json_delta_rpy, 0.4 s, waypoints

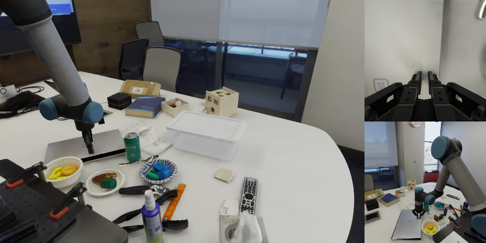R 480 192 55, -1 0 -100, -60 -80 1, 12. Camera -69 -619 641, 76 46 -46, 51 -86 -2

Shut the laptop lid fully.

{"arm": {"position": {"x": 3.2, "y": 0.2, "z": -3.8}, "rotation": {"roll": 0.0, "pitch": -0.3, "yaw": 0.0}, "grip": 0.15}}
